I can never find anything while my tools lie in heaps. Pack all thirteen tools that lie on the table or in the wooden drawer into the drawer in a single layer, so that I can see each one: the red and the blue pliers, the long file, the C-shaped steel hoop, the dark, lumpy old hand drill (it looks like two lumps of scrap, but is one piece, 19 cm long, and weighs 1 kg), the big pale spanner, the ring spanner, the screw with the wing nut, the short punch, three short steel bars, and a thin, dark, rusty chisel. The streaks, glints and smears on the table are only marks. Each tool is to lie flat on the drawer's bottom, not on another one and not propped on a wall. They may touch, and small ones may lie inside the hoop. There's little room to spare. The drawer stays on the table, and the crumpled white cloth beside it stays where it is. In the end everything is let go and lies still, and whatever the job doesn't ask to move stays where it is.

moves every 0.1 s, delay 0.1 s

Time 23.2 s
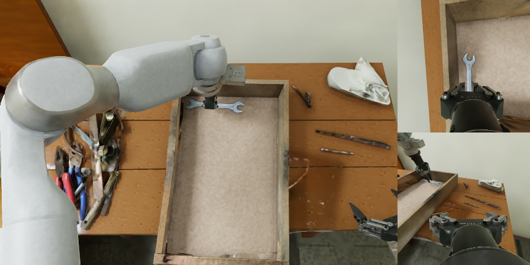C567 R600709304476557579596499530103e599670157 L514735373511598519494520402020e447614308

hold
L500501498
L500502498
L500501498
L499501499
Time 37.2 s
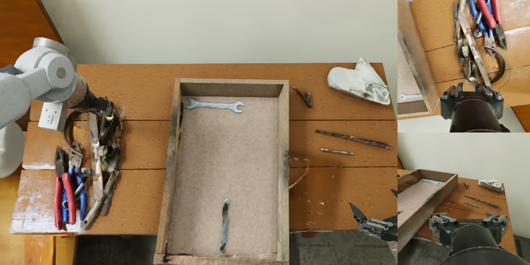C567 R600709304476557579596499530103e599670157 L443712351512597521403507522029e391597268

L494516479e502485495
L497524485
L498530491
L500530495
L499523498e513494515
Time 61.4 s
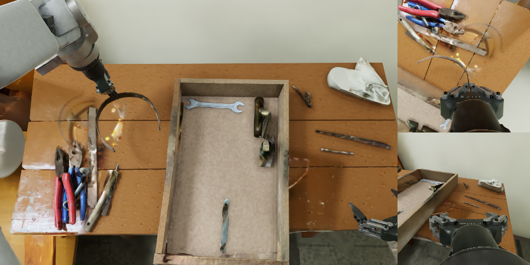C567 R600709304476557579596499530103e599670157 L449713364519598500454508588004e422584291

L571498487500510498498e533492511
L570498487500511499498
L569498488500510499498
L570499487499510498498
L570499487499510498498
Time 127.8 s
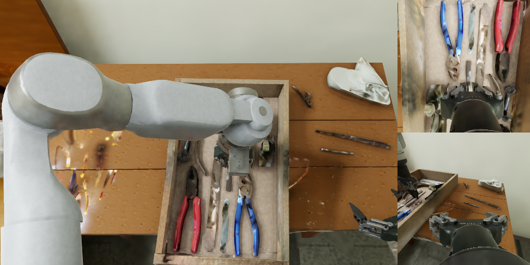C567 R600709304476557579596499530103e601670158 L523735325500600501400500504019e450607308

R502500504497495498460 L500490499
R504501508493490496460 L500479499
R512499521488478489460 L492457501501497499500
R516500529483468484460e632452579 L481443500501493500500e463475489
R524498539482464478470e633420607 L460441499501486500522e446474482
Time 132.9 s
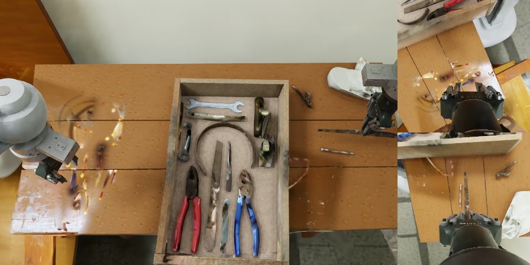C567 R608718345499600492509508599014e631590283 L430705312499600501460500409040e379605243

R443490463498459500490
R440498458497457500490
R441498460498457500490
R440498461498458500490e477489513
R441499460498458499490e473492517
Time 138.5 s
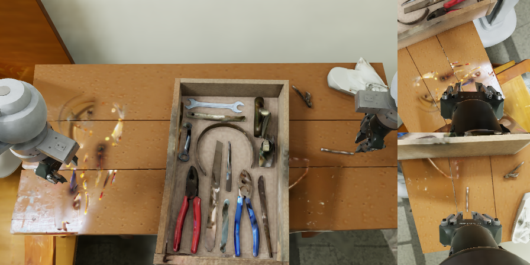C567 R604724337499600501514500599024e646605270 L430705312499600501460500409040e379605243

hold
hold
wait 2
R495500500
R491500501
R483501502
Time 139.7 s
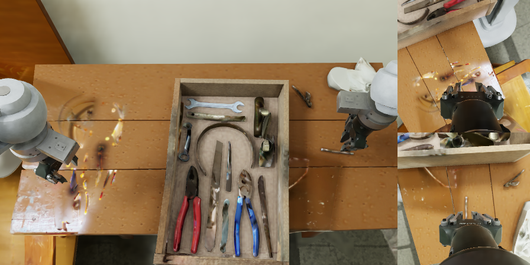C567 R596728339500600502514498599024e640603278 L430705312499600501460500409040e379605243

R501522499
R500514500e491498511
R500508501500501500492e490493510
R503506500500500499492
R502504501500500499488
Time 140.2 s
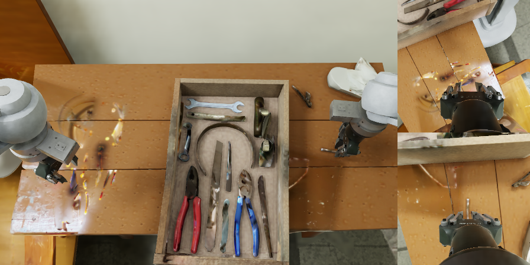C567 R595737338499600501514499599023e637605282 L430705312499600501460500409040e379605243

R501503500500500500492
R501502499499500500485
R501501498499500500489e492490506
R501500499500500500495e492490506
R502500499500500499495
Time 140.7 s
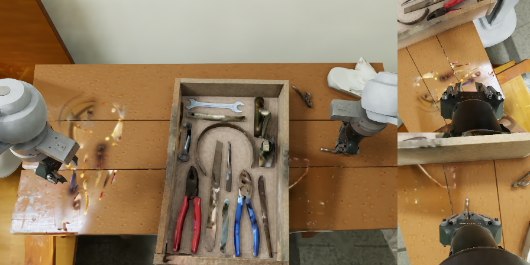C567 R596737339499600501514499599006e635603283 L430705312499600501460500409040e379605243

R501500499500501500495
hold
hold
hold
hold
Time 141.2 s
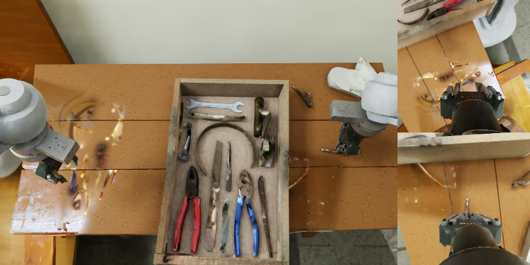C567 R596737339500600501514499599006e634602284 L430705312499600501460500409040e379605243

R500491500
R500482500
R492461502500496500495
R485447502500492500495e491461493
R465446505501482500495e479457502
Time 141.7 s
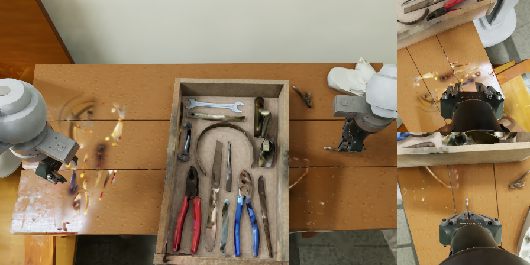C567 R594727338500600500511500599006e633596282 L430705312499600501460500409040e379605243

R451454504501474499495
R437474502500468500495
R431488503500465500495
R428497501500464500495
R427499501500464500495
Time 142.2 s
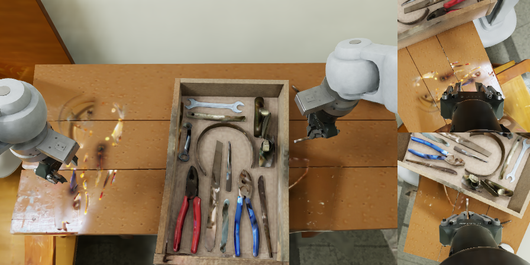C567 R567712339500600501461499592006e618583289 L430705312499600501460500409040e379605243

R428500502500464500495
R428500503500465500495
R429500503500465500495e457513524
R428499504500465501495e459519523
R431499503499468502495
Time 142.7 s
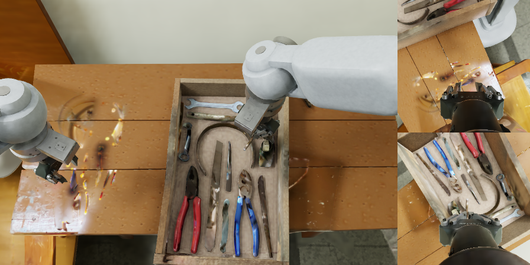C567 R532712338500600500413500550006e594584301 L430705312499600501460500409040e379605243

R437499503500470501495
R455499503501479500495e477522513
R470499502501488500495e493525510
R485500500499495501495
R494499500
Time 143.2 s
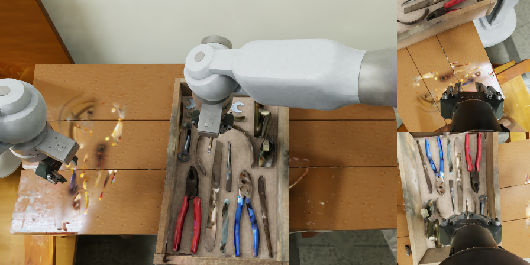C567 R510712338500600500401500514006e581593307 L430705312499600501460500409040e379605243

R498499501
hold
hold
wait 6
R500501500500499501495
R500510499e509518504
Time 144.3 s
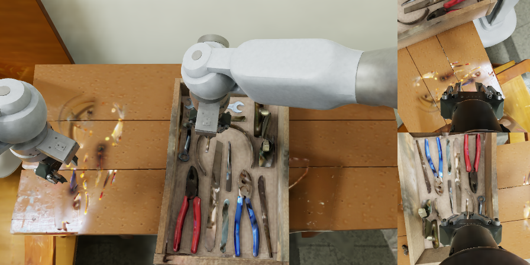C567 R509712338500600500401500512006e581595308 L430705312499600501460500409040e379605243

R501518499500498500495e509527506
R500533496
R499541499
R501543499
R501540499e501537504
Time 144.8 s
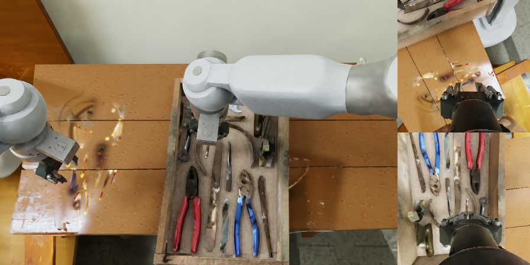C567 R508723338499600500400499510006e582605310 L430705312499600501460500409040e379605243

R501528500e505533503
R499520498
R500507501500501501514
R500502501501501500507
R501500501501500500505
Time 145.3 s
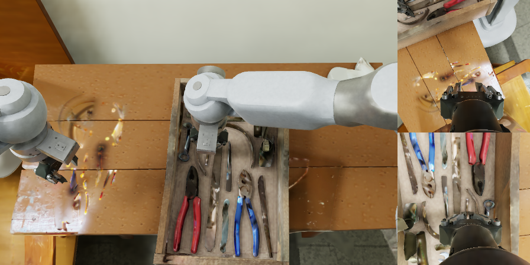C567 R508736338499600500401499510010e582616311 L430705312499600501460500409040e379605243

Re503503500
hold
hold
hold
hold
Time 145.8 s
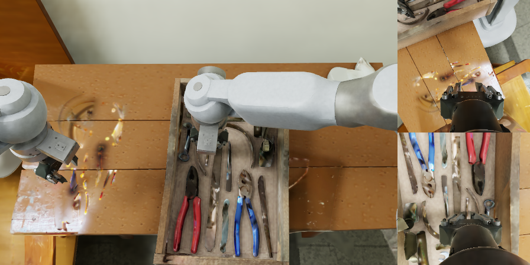C567 R509736338499600500401499510014e583616311 L430705312499600501460500409040e379605243

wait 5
R500490500
R500480500
R505459507501498500500
R512445512502496500500
R528448528505491500510e532475490
R540460536507487500510e538483487
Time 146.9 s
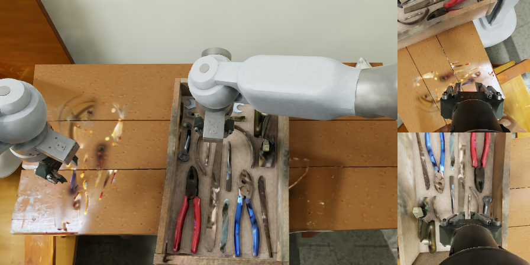C567 R512720341500600502400500504014e588609309 L430705312499600501460500409040e379605243

R551480541507486501508
R553492544508484501500
R558500544507484501500
R558501544507484501500
R559501545507485502500e518478486
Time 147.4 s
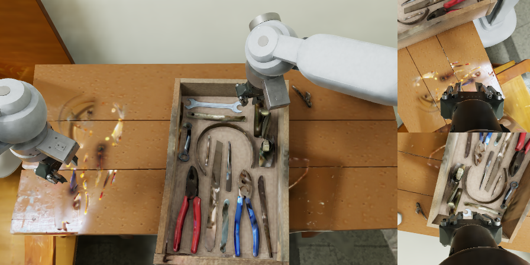C567 R537712363495599515404499474023e607604303 L430705312499600501460500409040e379605243

R557501543506485503500e501459489
R565497548507484500500
R569497549508484500500
R555509538506489502500
R539521527503493502500e493505506
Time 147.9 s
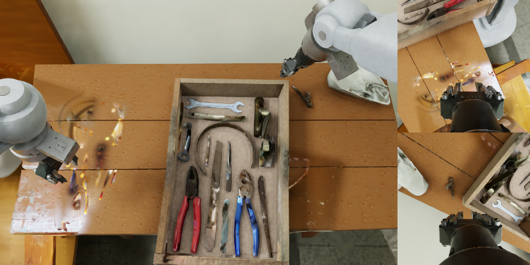C567 R562712386485596524416500446023e612598299 L430705312499600501460500409040e379605243

R519526513501496501500e482501511
R513522507
R503512502
R501506500
hold
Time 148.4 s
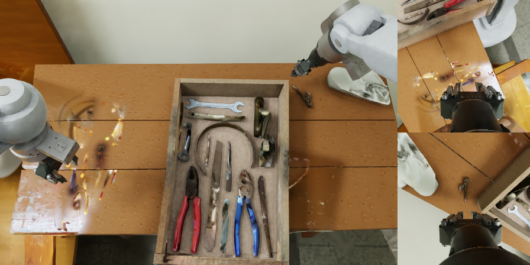C567 R569721391482595524418499442023e610600301 L430705312499600501460500409040e379605243

hold
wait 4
R503500495
R507500490500501500500
R512507485500503500500
R514514482500503500500e504491495
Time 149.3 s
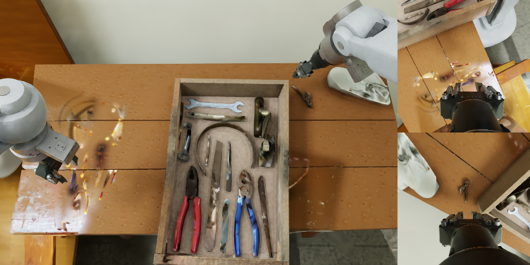C567 R571722389482595525418500443023e611600300 L430705312499600501460500409040e379605243

R509527486e494500503
R506536493
R500532497
R502523497
R501511501500501500493
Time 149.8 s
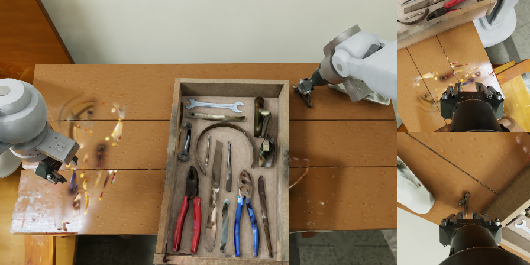C567 R574735385482595525417499445023e610603301 L430705312499600501460500409040e379605243

R501507501500501500493e492501504
R500504501500500500489e491498504
R500503499500499499492
R502503497499500499485
R502501498499500500489
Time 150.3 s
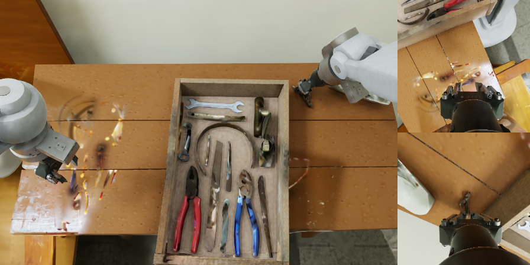C567 R574737386482595526416499445009e608604302 L430705312499600501460500409040e379605243

R501499499500500500495e495495502
Re495495502
hold
hold
hold
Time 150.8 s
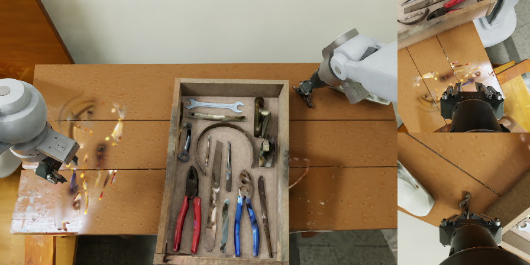C567 R574737385483595525416499445005e607602303 L430705312499600501460500409040e379605243

R500491500
R500483501
R499464500
R497451498500501500496
R487447491501504500496
R477453483501507500496e494455484
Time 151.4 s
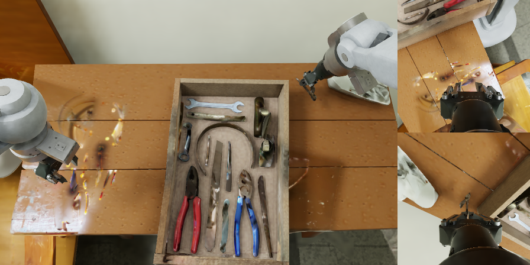C567 R573722384483595526415500447005e608593299 L430705312499600501460500409040e379605243

R460472467500509501496e487461489
R455486460500510499496
R450499451498510499496
R446500453499511500496
R446500454499511500496
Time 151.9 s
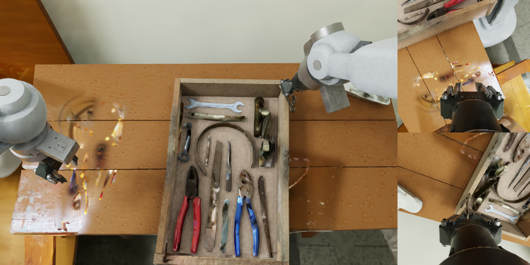C567 R557712370488595529407500463005e605579294 L430705312499600501460500409040e379605243

R447500453499511500496
R452500458500510500496e486504508
R456501461500509500496e490511510
R468502471499507501496
R478501481499503500496
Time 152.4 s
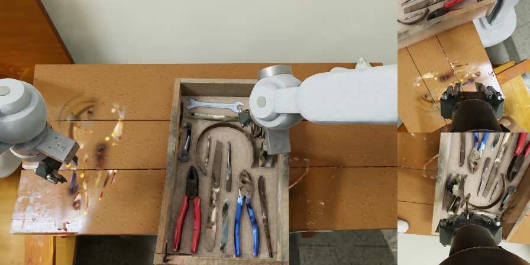C567 R533711348495595531401499485005e596578297 L430705312499600501460500409040e379605243

R492501493
R496501497e504508503
Re507508502
hold
hold
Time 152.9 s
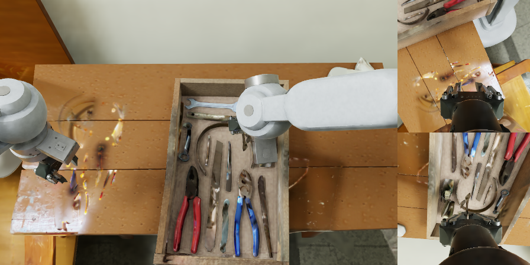C567 R529712344496595531401500487005e594580299 L430705312499600501460500409040e379605243

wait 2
R501501499500501499496
R501501499500501498496
R499509500500500497496
R499517501500501497496e499523512
R500532500e502536516
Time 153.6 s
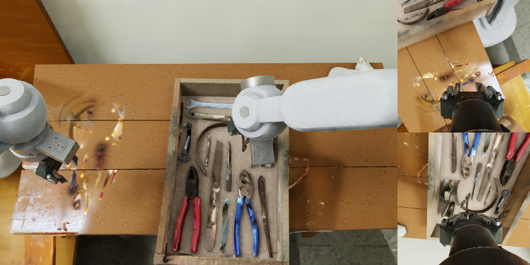C567 R529714344499595531401503488005e593582300 L430705312499600501460500409040e379605243

R499542498
R500543498
R501541498e500538512
R502530499e505534508
R501521497
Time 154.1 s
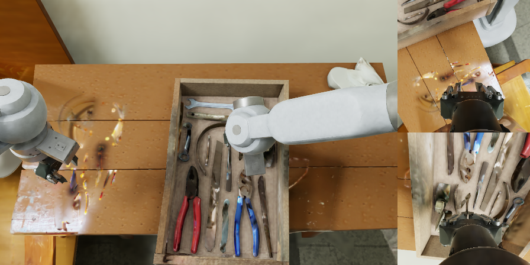C567 R529732344500595531401504488005e592598307 L430705312499600501460500409040e379605243

R500507501500501500514
R500502501500500500507
R500500501501500500505e507509500
R500500500e507509500
R500501497
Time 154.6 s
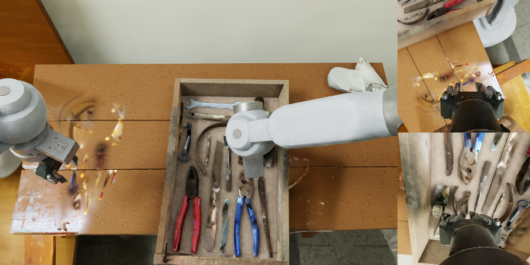C567 R529735345500595531401503488013e594604307 L430705312499600501460500409040e379605243

hold
hold
hold
hold
hold
R500491500
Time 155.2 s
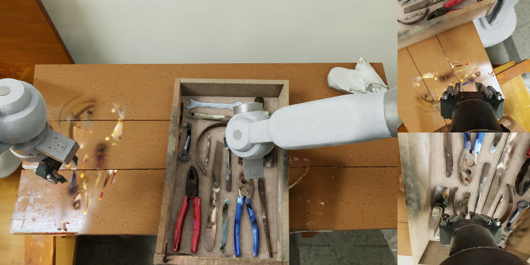C567 R529735344500595531401503488013e595604307 L430705312499600501460500409040e379605243

R499482500
R500462501500501500500
R502448499e519476487
R514441494499507500500e529473481
R524443485497513501500
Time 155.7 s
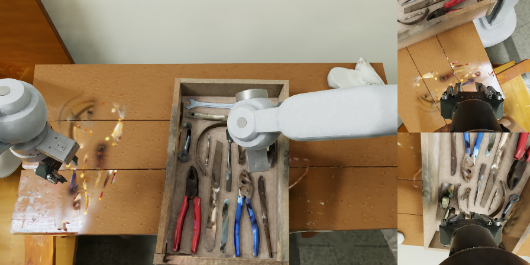C567 R531720343502595530400504492013e601597303 L430705312499600501460500409040e379605243

R539458477496520502528
R550473472496526502528
R558490465494528502521
R558496465495528503506
R559500464495529504500
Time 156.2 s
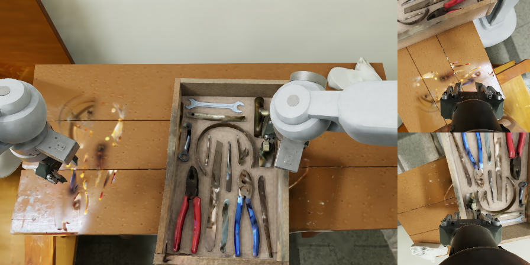C567 R554705330509598519405502533039e622590289 L430705312499600501460500409040e379605243

R558500463494529504500
R558500463495529505500
R558500465496529505500
R558500463496530506500e542517429
R557500464497530506500e537524422
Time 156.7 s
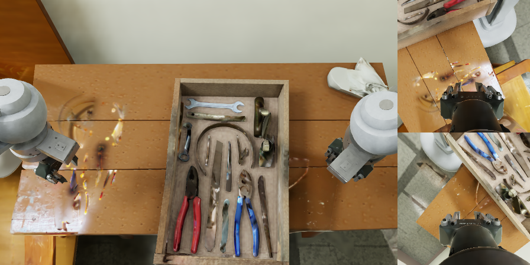C567 R582705315508599507430501572040e645595267 L430705312499600501460500409040e379605243

R553500467498527506500
R547500470499525506500
R532500480500518505500
R518500488500511504500
R509499496500505501500
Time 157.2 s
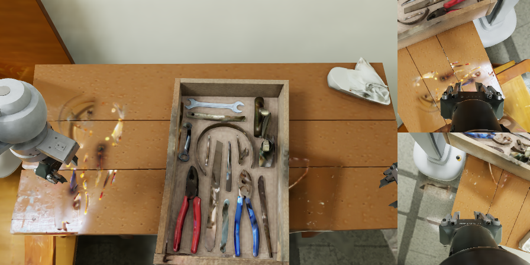C567 R607705301501600501468500595040e660613231 L430705312499600501460500409040e379605243

R503500499
hold
hold
hold
hold
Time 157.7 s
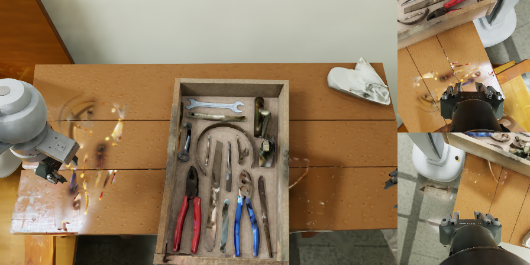C567 R609705300500600501472499596040e660616228 L430705312499600501460500409040e379605243

hold
hold
hold
hold
hold
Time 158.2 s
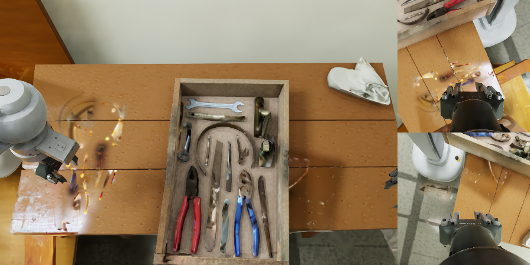C567 R609705300500600501472499596040e660616228 L430705312499600501460500409040e379605243

hold
hold
hold
hold
hold
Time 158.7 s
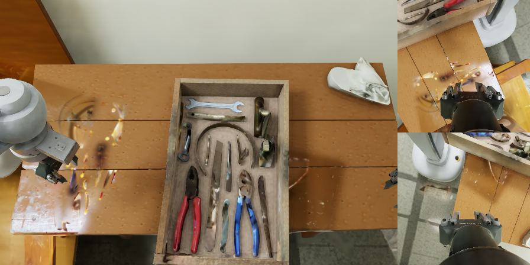C567 R609705300500600501472499596040e660616228 L430705312499600501460500409040e379605243

done
